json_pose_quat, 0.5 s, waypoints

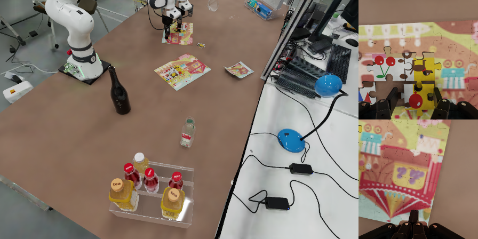R 235 16 35, -3 1 -100, 57 -82 -2, 0. L 250 200 18, -1 2 -100, 38 -92 -2, 59. Camera 851 -1140 873, -20 53 -82, 90 44 6
{"right": {"position": [0.235, 0.016, 0.035], "rotation": [0.008, -0.955, -0.297, 0.014], "gripper": 0.000}, "left": {"position": [0.250, 0.200, 0.018], "rotation": [0.010, -0.981, -0.195, 0.004], "gripper": 0.059}}

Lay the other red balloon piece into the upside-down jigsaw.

{"right": {"position": [0.240, 0.019, 0.020], "rotation": [0.006, -0.950, -0.311, 0.002]}, "left": {"position": [0.250, 0.199, 0.015], "rotation": [0.007, -0.980, -0.199, -0.001], "gripper": 0.050}}
